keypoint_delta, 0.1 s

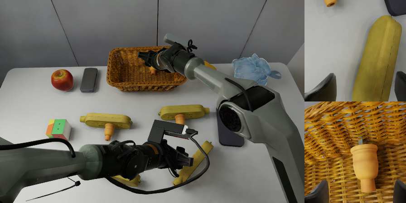R 16 589 565, -20 75 63, 94 32 -10, 48. L 67 588 211, 54 78 32, 83 -42 -37, 55. Camera 687, 0 83 55, 100 0 0

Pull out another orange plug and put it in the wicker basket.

R529471487499506494497521467 L503498523500502499489508490
